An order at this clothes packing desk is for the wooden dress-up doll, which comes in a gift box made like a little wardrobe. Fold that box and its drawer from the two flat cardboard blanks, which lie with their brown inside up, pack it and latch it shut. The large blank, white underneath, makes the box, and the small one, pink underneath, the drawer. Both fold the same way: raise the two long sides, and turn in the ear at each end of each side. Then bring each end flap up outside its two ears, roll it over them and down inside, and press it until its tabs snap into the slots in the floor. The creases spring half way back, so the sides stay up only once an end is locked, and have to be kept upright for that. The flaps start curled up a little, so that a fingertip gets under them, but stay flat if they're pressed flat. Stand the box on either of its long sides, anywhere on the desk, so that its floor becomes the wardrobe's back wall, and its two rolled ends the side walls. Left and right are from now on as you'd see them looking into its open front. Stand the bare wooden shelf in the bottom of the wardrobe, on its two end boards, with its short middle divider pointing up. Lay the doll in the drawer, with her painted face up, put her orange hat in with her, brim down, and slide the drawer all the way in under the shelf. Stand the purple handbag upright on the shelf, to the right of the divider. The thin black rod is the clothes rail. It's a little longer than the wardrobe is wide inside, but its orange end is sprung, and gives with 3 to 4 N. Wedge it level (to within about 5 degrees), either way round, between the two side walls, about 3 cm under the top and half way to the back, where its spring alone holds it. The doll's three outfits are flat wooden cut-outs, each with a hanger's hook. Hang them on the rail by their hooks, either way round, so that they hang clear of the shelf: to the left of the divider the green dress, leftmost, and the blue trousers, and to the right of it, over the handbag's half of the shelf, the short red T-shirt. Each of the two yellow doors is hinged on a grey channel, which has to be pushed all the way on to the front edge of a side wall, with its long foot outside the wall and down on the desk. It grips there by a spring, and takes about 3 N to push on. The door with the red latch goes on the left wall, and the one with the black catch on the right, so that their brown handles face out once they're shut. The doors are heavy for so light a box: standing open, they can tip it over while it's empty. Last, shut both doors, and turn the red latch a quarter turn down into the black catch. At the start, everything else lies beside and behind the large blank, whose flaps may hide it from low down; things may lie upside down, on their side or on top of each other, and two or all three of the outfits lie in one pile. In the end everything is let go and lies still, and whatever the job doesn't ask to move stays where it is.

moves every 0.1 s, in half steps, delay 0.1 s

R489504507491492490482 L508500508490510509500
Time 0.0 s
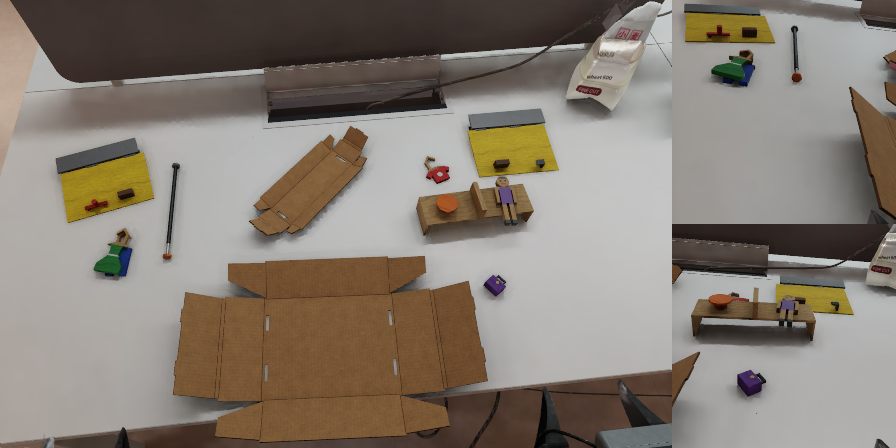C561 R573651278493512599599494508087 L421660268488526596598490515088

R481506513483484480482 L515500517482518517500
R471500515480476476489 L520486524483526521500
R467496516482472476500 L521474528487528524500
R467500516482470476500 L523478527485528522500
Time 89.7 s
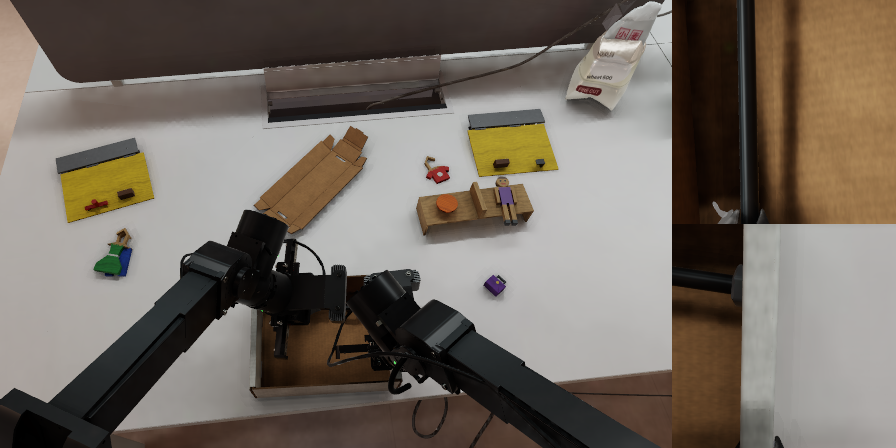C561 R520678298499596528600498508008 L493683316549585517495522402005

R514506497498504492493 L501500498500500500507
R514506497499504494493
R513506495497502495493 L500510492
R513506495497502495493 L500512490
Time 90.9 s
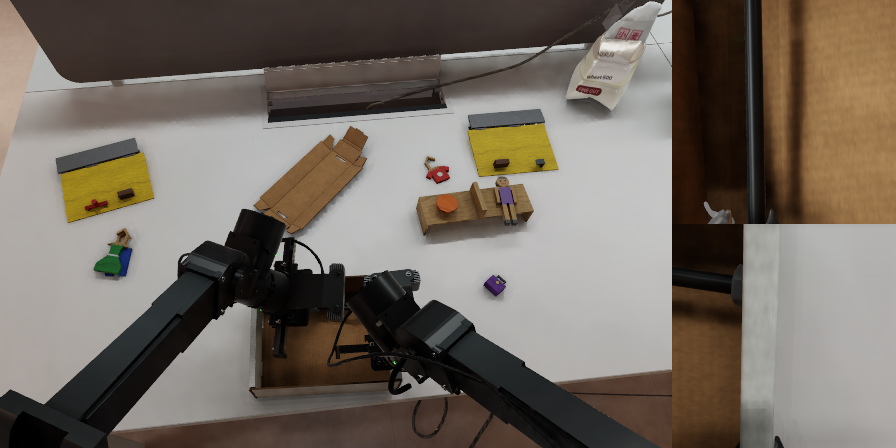C561 R520678298499596528600498508008 L493683316550585518496522403012

R514506497498502492493
R514506497499504494493
R513506495499504494493
R513506495497502495493
R513506495497502495493
R513506495499502494493
R514506497499502494493
R514506497499502494493
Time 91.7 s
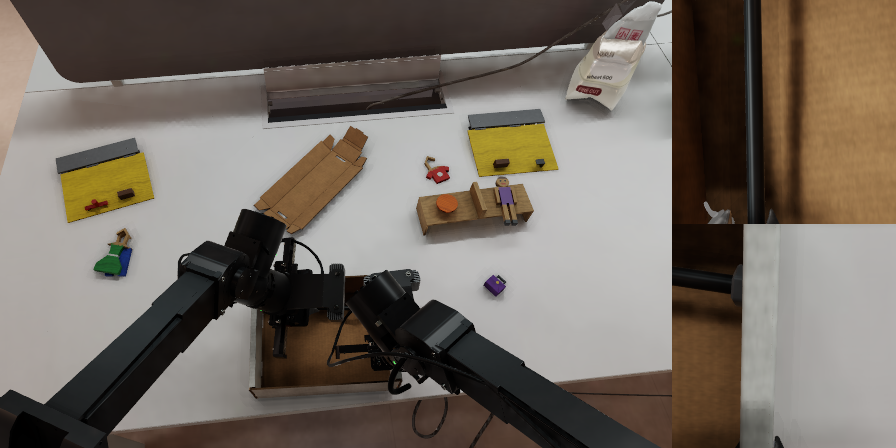C561 R520678298500596528600498508008 L493683316550585518496522403012

R514506497497504495493
R514506497497504495493 L498504500502498493500
R513506495498502492493 L496510501505498486500
R513506495498502492493 L495504505508498482500
R514506497499502494493 L498496507511498479500
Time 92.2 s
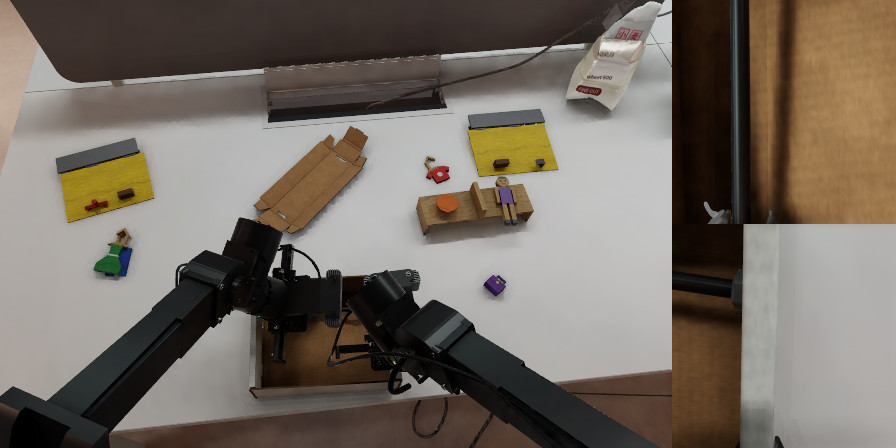C561 R520678298500596528600498508008 L492686315553583518498523403012

R514506497497502495493 L498496507509498485500
R513506495497502495493 L496496507505498495500
R513506495499504494493 L496498507502496500489
R514506497499504494493 L494500508502496500489
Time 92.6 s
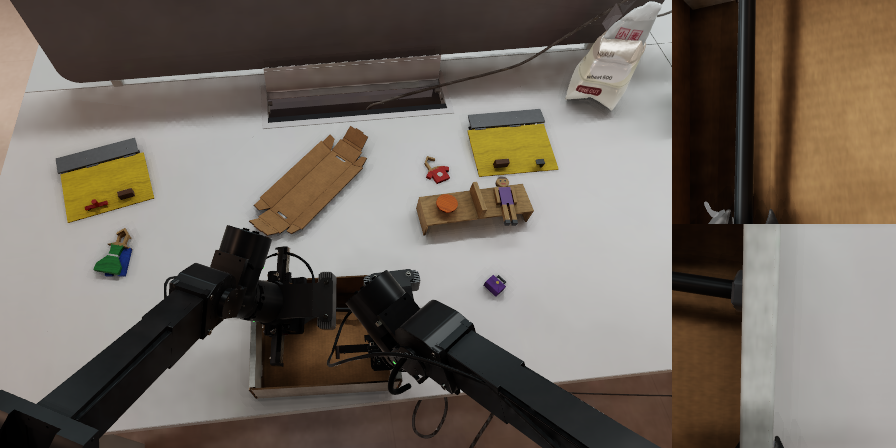C561 R520678298500596528600498508008 L493685315559578521500526404009

R514506497499502494493 L495500505
R513506495497502495493 L495498505
R513506495497502495493 L495498505
R514506497498502492493 L497500503
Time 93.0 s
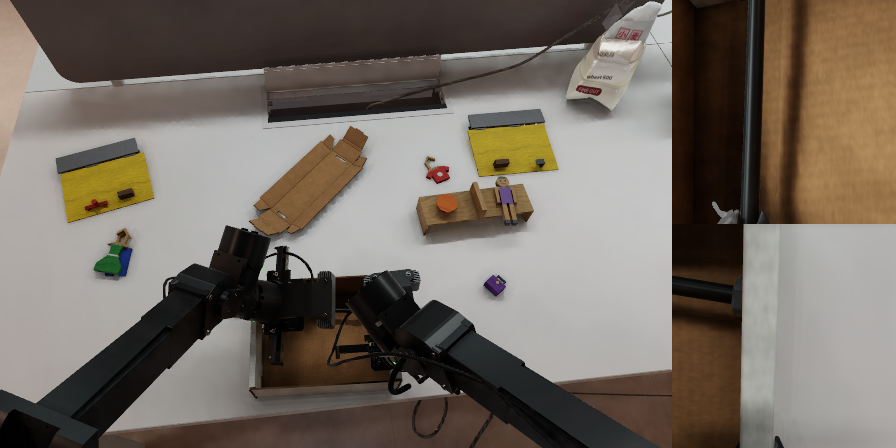C561 R520678298500596528600498508008 L493685315559577522500527404006

R514506497499504494493 L497500503
R513506495497504495493 L486500503
R513506495497502495493 L478498503500498500496
R513506495498502492493 L479490505499496488496
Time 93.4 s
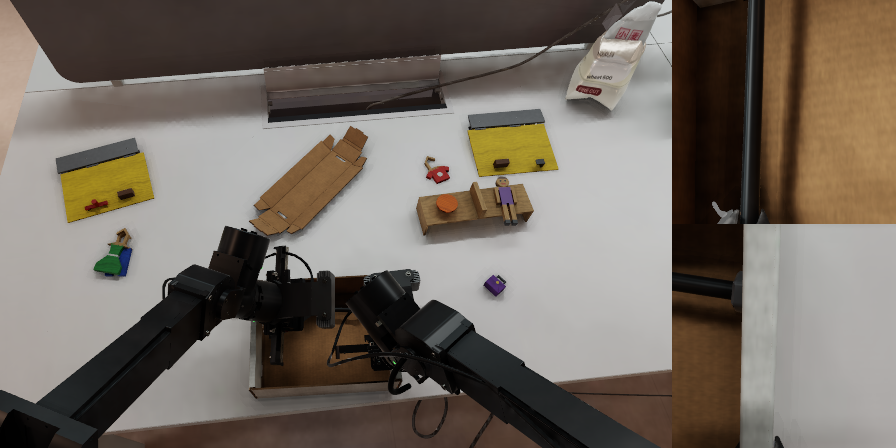C561 R520678298500596528600498508008 L493685316560577522501527404006

R514506497498502492493 L481484507501494477496
R514506497497502495493 L487482507501494477496
R513506495497502495493 L493484506500494482496
R513506495499504494493 L497486505501496485496
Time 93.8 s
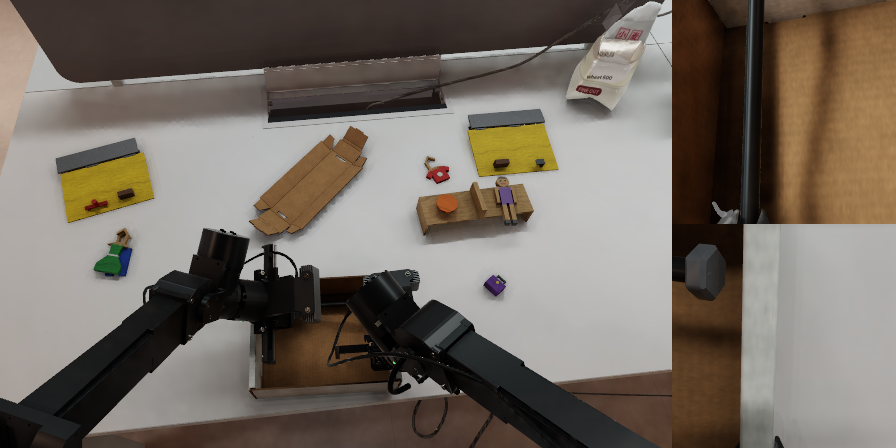C561 R520678298500596528600498508008 L492682316570568523507526404006

R514506497499504494493 L497486505501496485496
R514506497499502494493 L505486505501496489496
R513506495497502495493 L512486505501496496496
R514506497497502495493 L516488504501496498496
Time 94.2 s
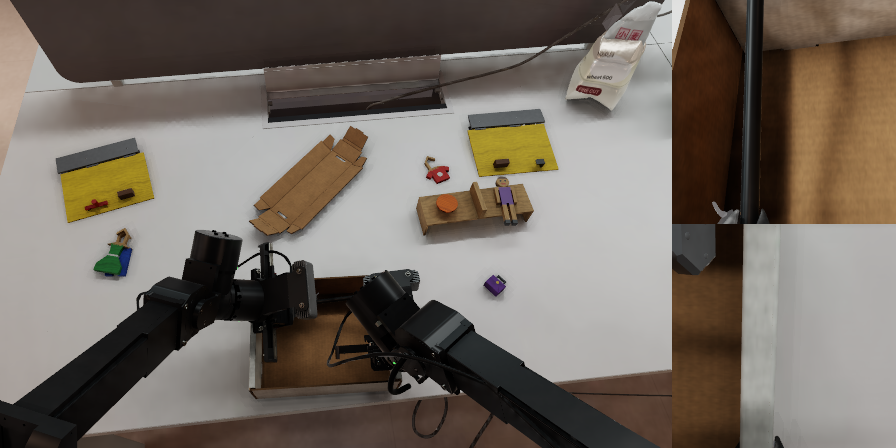C561 R520678298500596528600498508008 L493679317574562525512525404006

R514506497497504495493 L511490503
R513506495497504495493 L511478495502500508496
R514506497499504494493 L512466489502502516496
R514506497499502494493 L510470489503502512496
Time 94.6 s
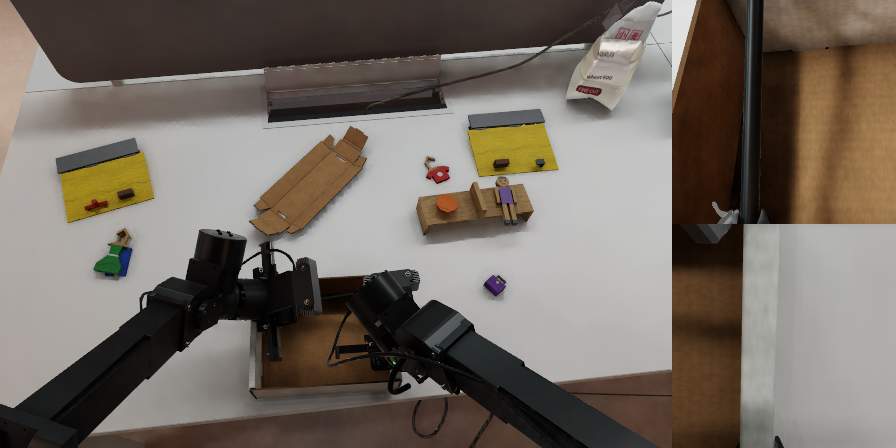C561 R520678298500596528600498508008 L493679317572563527515524404006

R514506497499502494493 L506484492
R514506497497502495493 L507496494
R514506497497504495493 L507496494
R513506495497504495493 L507494496
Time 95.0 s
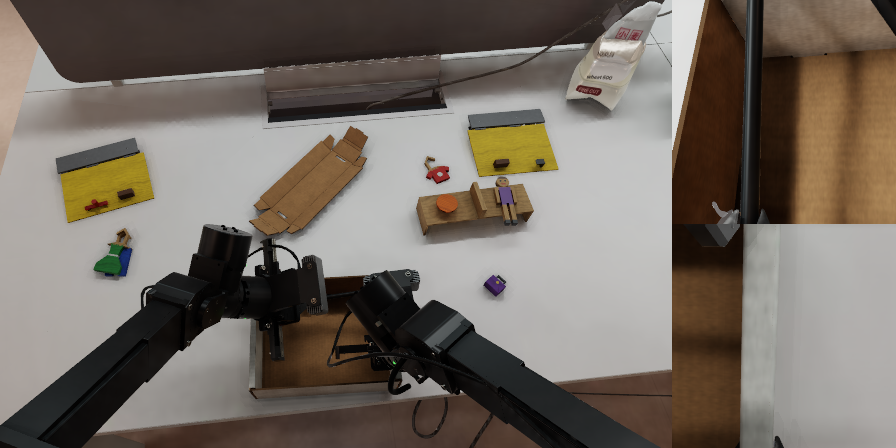C561 R520678298500596528600498508008 L493676317568567528515525404006

R514506497499504494493 L507494496
R514506497499502494493 L507494496
R514506497499502494493 L505494497
R514506497497502495493 L506494499
R514506497497504495493 L504494499
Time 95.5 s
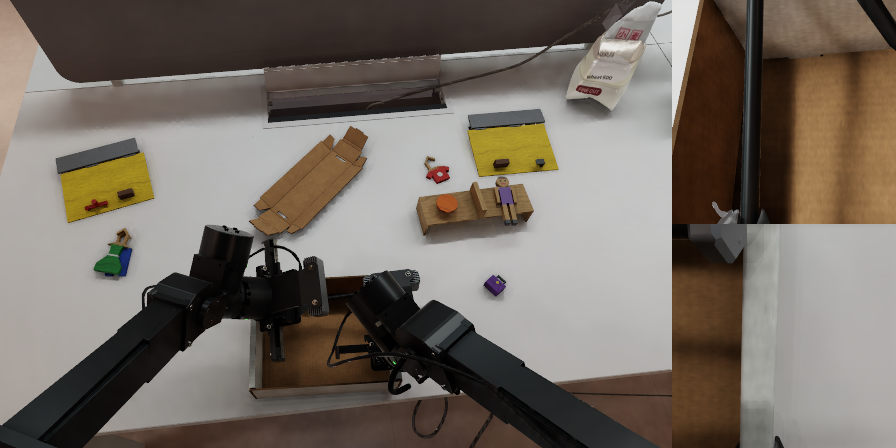C561 R520678298500596528600498508008 L494676316569567528514525404006

R513506495499504494493 L504496499
R513506495498504492493
R514506497496502493493
R514506497497502495493
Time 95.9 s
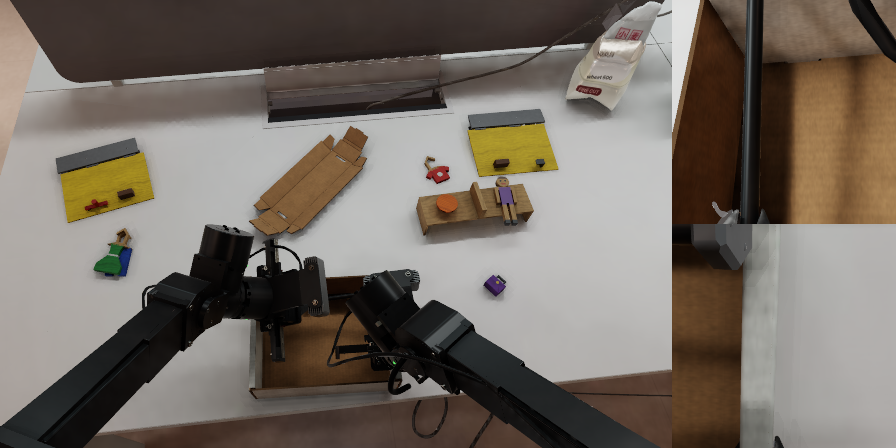C561 R520678298500596528600498508008 L494676316569567527513525404006

R514506497499502494493
R514506497499504494493
R514506497499504494493 L496500501
R514506497497504495493 L494498500
R513506495497502495493 L484502500
R516506496499502494493 L473506500
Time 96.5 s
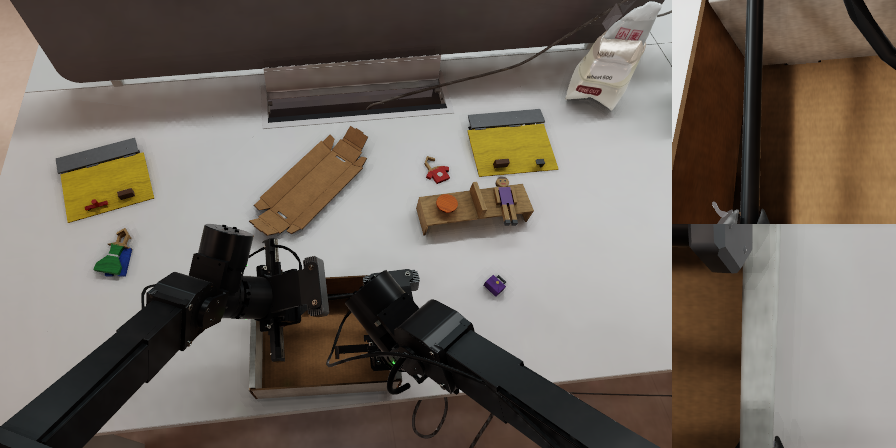C561 R520678298500596528600498508008 L494675316570566527513526404006

R514506497499502494493 L468512498
R514506497499504494493 L462514497
R514504497497504495493 L466516502497496505496
R514506497497504495493 L474516504498494507496
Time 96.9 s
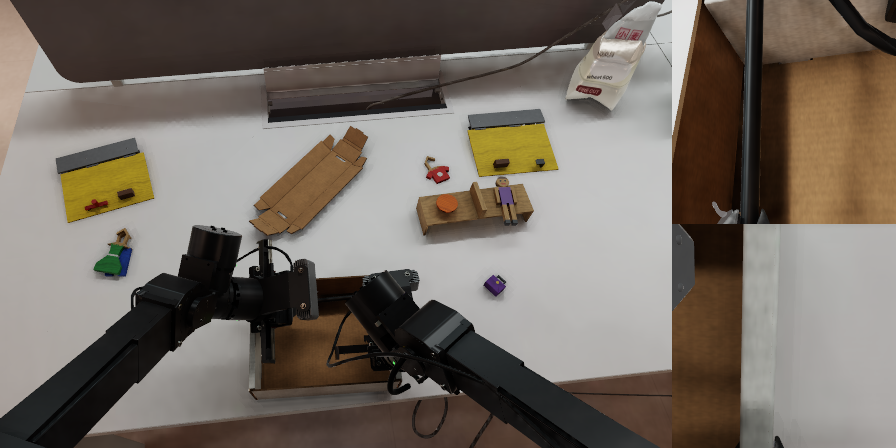C561 R520678298500596528600498509008 L492674315573564525510526404006

R516506496497504495493 L479520505498494515496
R516506496499504494493 L477524506498492523496
R516506496499504494493 L479530507497492528496
R516506496499506494493 L477532508497490530496
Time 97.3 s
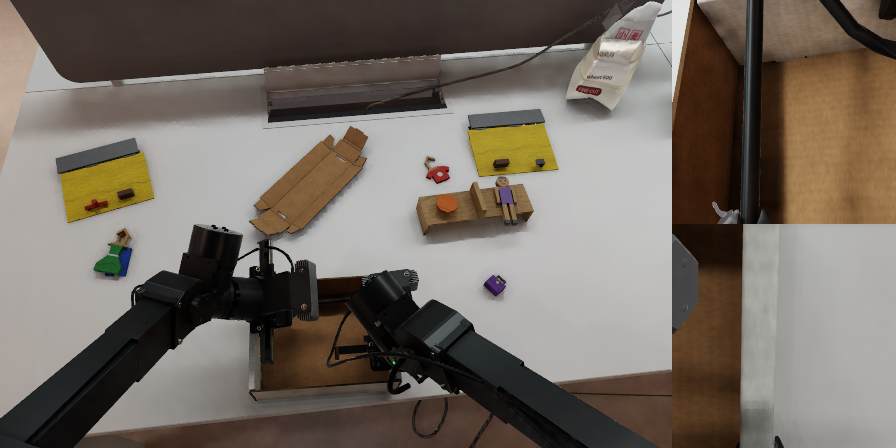C561 R520678298499596527600498509008 L492675315570567524508526404006

R516506496499506494493 L475534508497492530496
R516506496499506494493 L473532509499492529496
R516506496499506494493 L473532509499492529496
R516506496497506495493 L475532508499492529496
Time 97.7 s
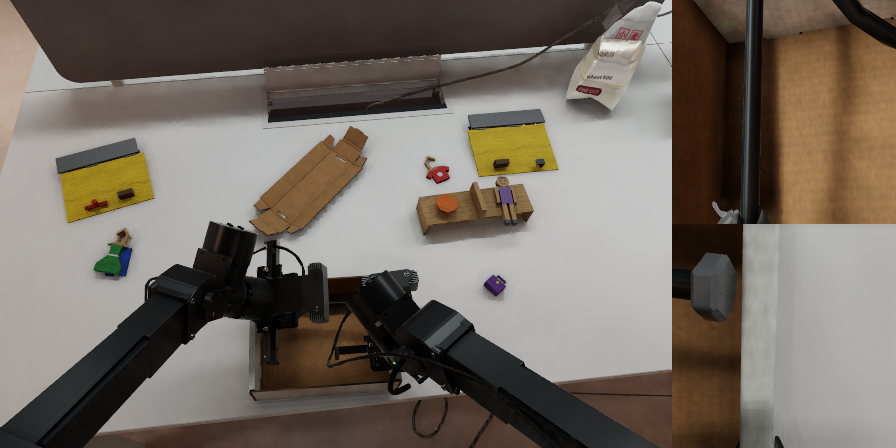C561 R520678298499596528600498509008 L492677315563574524506526404006

R516506496497506495493 L473528509498492523496
R516506496496506493493 L473522509498492517496
R516506496498506492493 L479520507499492513496
R516506496499506494493 L485518508499492513496
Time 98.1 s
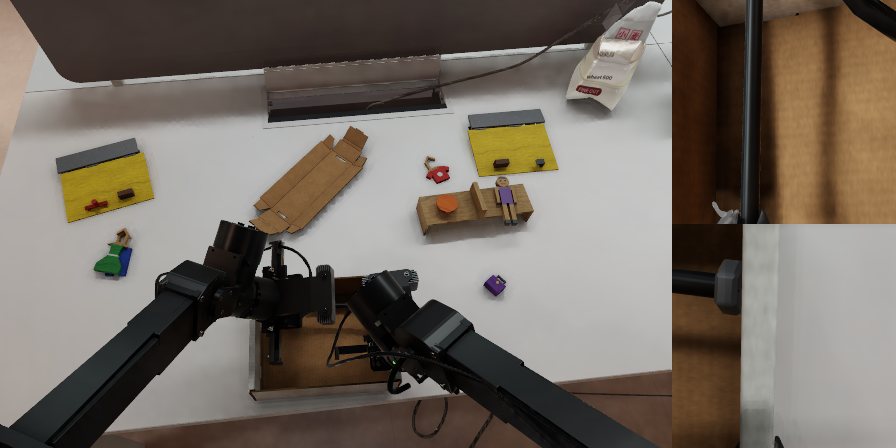C561 R519678298499596527600498509008 L492679315557579524504527404006

R516504496499506494493 L485518508499492511496
R516504496499506494493 L492518508500494508496
R516506496499504494493 L496516509500494508496
R516506496499504494493 L496516509500494508496
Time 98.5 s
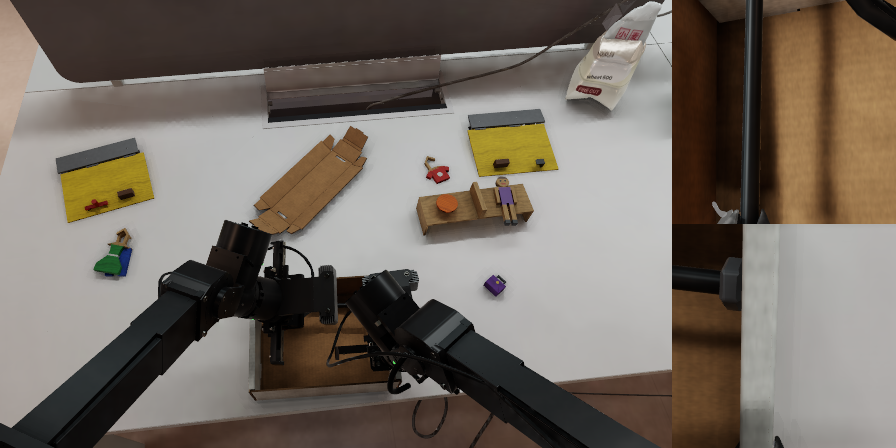C561 R520678298499596527600498509008 L492679315555580524504527404006

R514506497499504494493 L492514508500494508496
R514506497498504492493 L490514509500494506496
R514506497498504492493 L492514508500494506514
R516506496498504492493 L492514508500494506508
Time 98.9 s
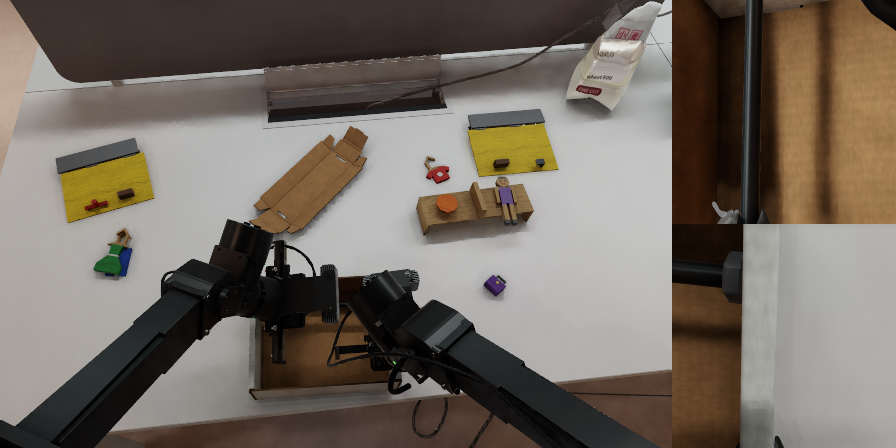C561 R520678298499596527600498509008 L492680315554580525504527404007

R516506496499504494493 L491512506501494504500
R516506496499504494493 L496508501
R514506497499504494493 L498506499
R514506497497504495493
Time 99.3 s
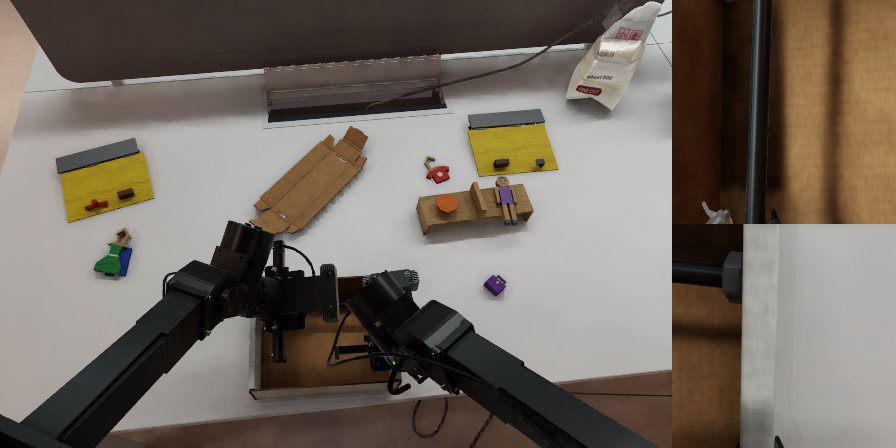C561 R520678298499596528600498508008 L491681316552581527506528404013

R516506496497504495493
R516506496499504494493
R516506496498504492493
R516506496498504492493
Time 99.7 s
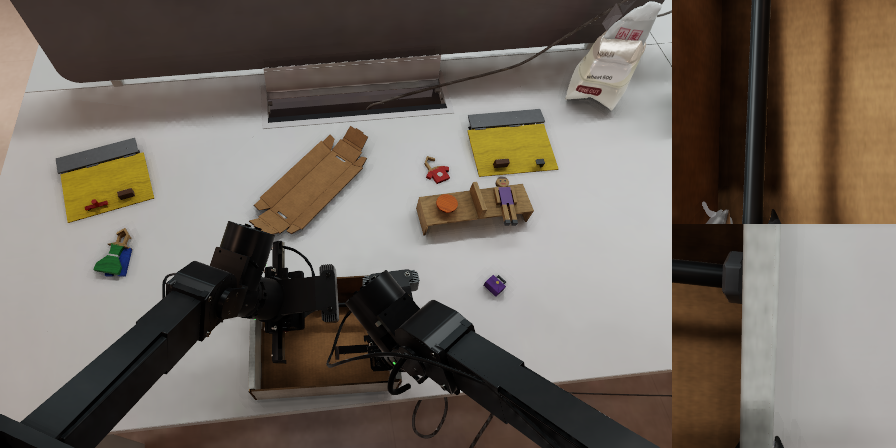C561 R520678298499596528600498508008 L491681316552581526506527404013

R516506496497504495493
R516506496497504495493
R516506496499504494493
R516506496498504492493
R516506496498504492493
R514506497497504495493
R514506497497504495493
R516506496499504494493
R516506496499504494493
R516506496499504494493 L500498502500500500487
R514506497497504495493 L500498500500500500487
R514506497496504493493 L500498500500500500495
R516504496498504492493 L500498502500500500495
